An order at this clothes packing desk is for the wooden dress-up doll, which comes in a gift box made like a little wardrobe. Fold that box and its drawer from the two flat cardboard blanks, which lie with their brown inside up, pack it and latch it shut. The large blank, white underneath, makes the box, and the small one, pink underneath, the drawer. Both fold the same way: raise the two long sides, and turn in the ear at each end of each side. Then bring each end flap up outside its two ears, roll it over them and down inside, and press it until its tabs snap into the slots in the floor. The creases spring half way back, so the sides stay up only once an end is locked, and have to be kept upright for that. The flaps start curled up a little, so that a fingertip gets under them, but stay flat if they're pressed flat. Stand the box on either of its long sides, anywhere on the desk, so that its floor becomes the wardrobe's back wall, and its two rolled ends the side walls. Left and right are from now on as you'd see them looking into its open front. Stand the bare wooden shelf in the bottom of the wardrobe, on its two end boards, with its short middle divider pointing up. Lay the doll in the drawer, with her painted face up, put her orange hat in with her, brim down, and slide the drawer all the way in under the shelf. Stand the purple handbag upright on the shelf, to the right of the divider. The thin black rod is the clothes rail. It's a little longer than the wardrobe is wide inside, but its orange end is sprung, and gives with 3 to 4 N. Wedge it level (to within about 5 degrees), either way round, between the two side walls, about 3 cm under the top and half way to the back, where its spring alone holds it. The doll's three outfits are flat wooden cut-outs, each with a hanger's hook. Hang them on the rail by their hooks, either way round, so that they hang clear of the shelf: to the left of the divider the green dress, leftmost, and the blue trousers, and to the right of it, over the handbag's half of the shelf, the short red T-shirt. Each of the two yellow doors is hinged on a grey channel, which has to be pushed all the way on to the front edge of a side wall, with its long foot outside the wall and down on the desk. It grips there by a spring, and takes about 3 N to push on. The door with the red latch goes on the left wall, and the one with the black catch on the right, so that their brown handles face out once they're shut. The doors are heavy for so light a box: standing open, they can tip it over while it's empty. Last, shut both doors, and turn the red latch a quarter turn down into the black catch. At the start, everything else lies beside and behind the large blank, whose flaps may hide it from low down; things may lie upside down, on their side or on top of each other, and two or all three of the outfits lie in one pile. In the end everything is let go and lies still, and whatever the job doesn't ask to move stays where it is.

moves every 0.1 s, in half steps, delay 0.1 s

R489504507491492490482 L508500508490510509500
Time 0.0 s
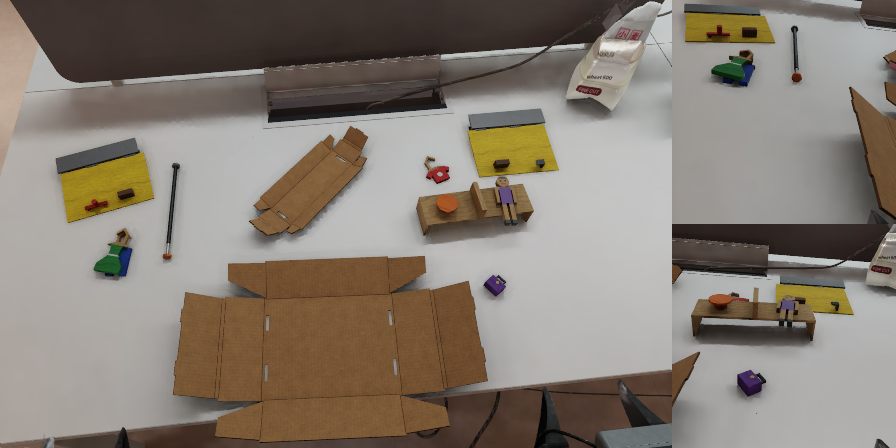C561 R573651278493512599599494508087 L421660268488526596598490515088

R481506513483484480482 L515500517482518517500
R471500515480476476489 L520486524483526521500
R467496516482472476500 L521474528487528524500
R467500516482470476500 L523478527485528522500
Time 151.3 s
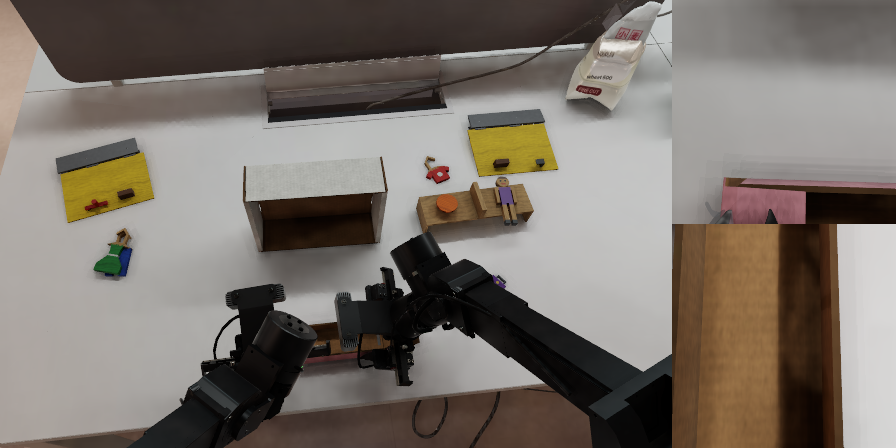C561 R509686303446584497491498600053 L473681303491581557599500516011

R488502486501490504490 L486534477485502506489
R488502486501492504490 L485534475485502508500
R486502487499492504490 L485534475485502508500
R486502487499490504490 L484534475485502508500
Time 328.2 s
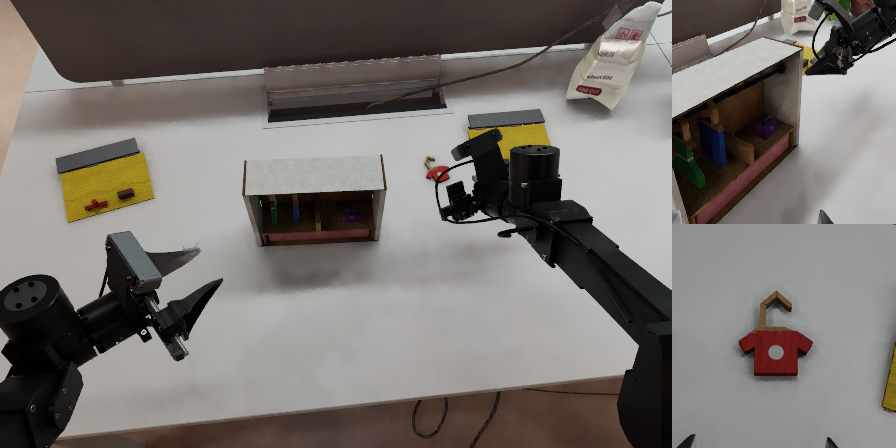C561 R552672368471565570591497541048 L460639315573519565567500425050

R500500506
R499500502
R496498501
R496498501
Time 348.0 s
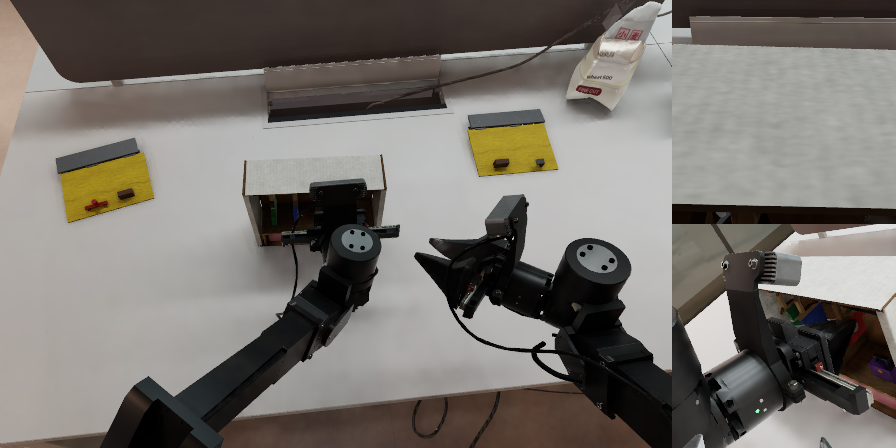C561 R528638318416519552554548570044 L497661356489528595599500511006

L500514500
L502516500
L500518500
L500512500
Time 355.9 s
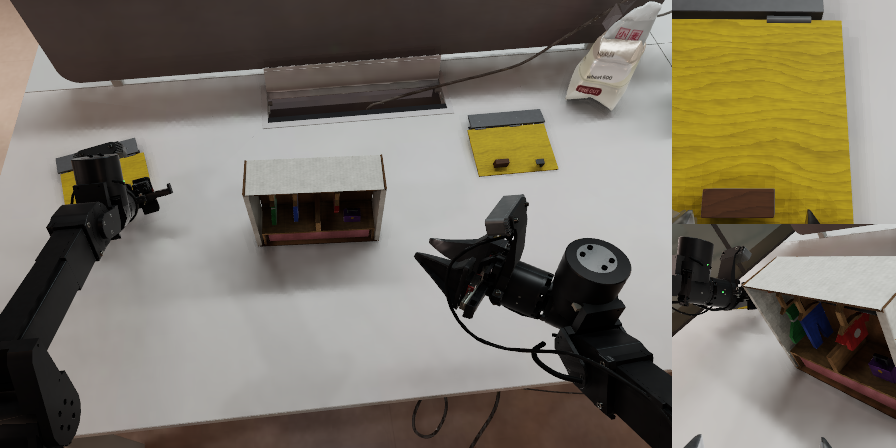C561 R528638318416519552554548570044 L402686370473572564593503536040

L495508505
L496504501
hold
hold
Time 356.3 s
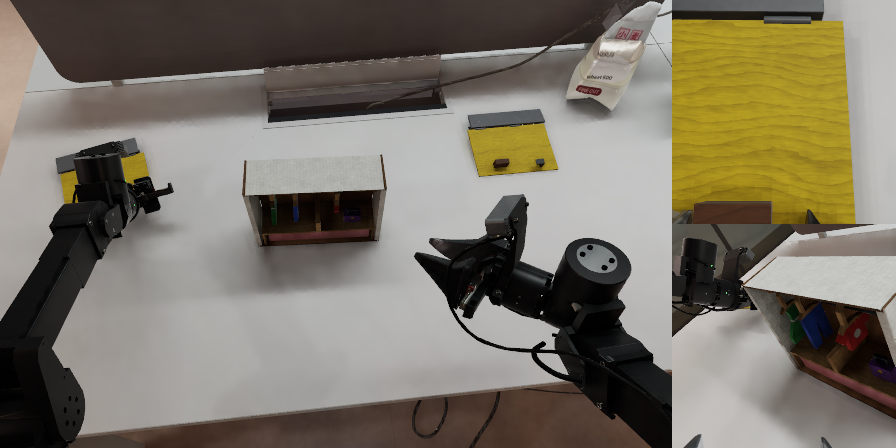C561 R528638318416519552554548570044 L402688371473572564593503536040

L496502499
L496500499500500500460
L498500499500500500460
L500502500500500500475
L500502500500500500476
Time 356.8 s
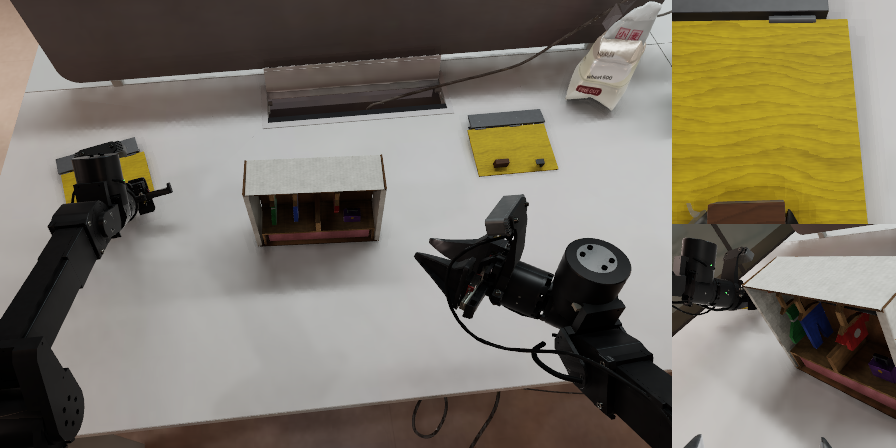C561 R528638318416519552554548570044 L401688371473572564593503536025

L500502500500500500476
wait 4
R479504505489508507494 L500476498
R459508508476514512494 L500450498
R446510514471520515500 L501432498
R449510517469522518500 L500414500
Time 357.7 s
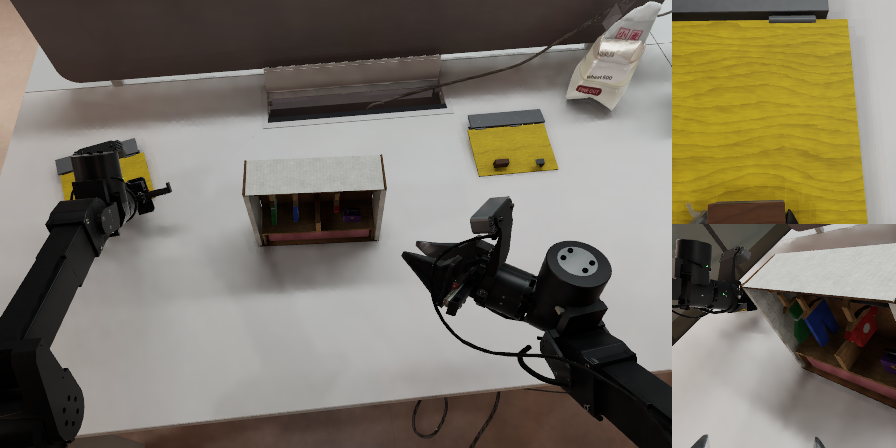C561 R523640319418521553555555563039 L401686370473574562593504536025

R452508516472522519500 L515416486513498486490
R456506515474522519500 L534432469520498474490
R455504517474522519494 L543440465527498467490
R451504518474522521494 L544440470529496466490
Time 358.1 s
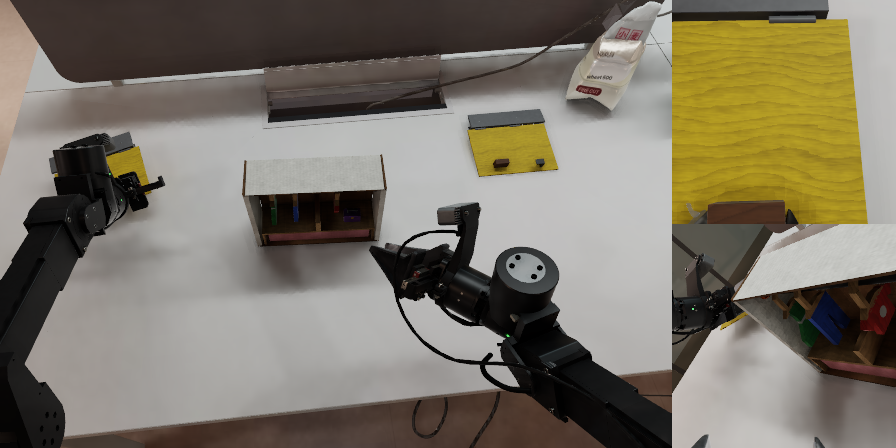C561 R513642321423523559555570545037 L405677365479574564593494537025

R452506516474522521494 L545436472528496464490
R454506514477522522500 L547436472528498464490
R454504515477522522495 L550442469528500462490
R454504515477522524500 L550446467526500463490
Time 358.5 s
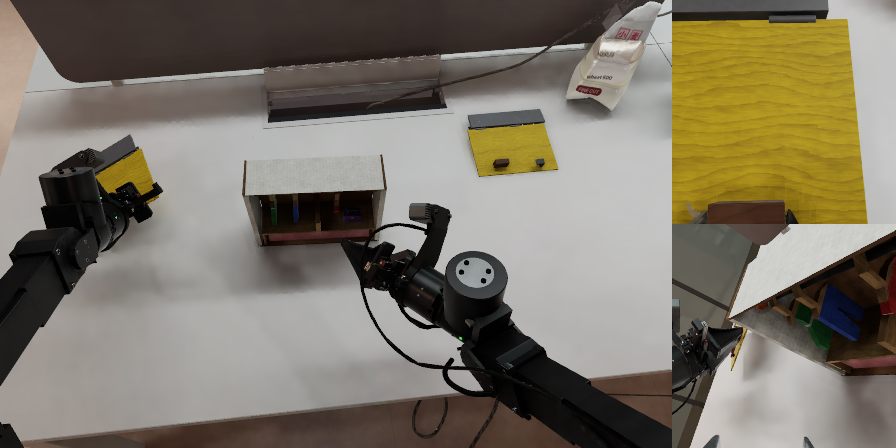C561 R503644323428524565551582525030 L413671357493568573587469538025

R452504516477524524500 L551446467524502463490
R452506516478524526500 L551446467523502461490
R454504515480522526495 L553448466523504461490
R456504515480522528495 L553450464521504460490
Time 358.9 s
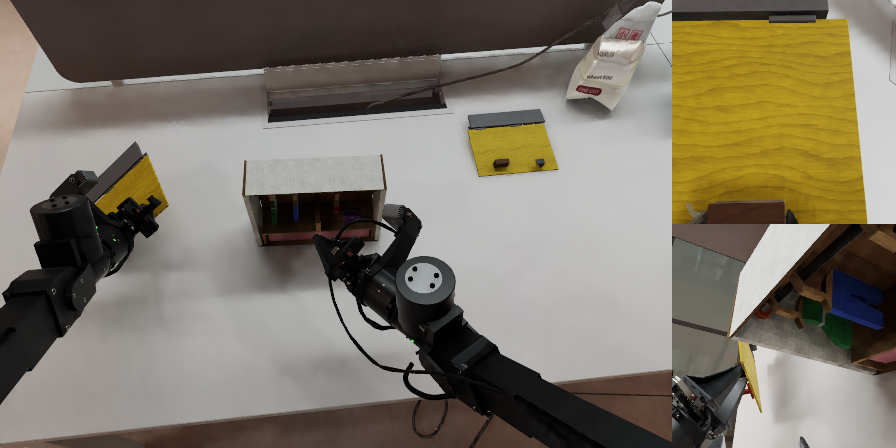C561 R493647325434525571541591507026 L422666349507561579576446535025

R454504514480524528500 L552452462519506460490
R450504514481524530500 L554452462517508461490
R450506514481524532500 L554454460517510461490
R452506514481524532500 L556456459515512459490
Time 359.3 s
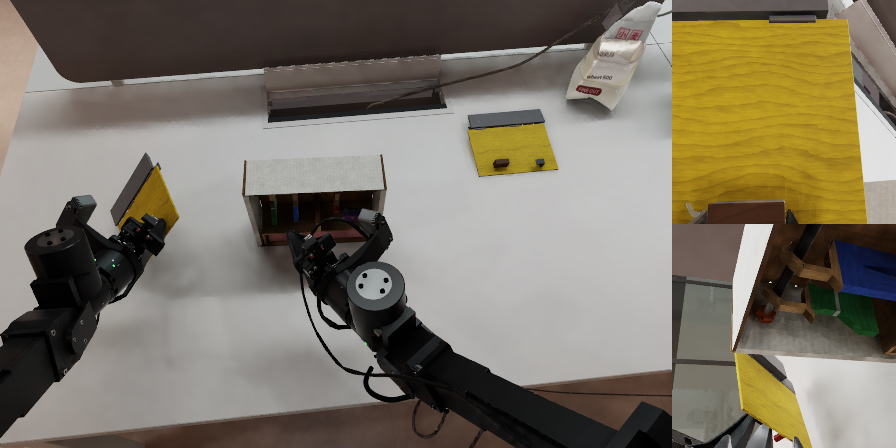C561 R483648328440523576526596491023 L432662340522552583561427529025

R473502509489516521500 L555458457513512460490
R493498504494508510500 L555458457513512460490
R503496505 L557460457511514460490
R505496505 L557462455509516461490
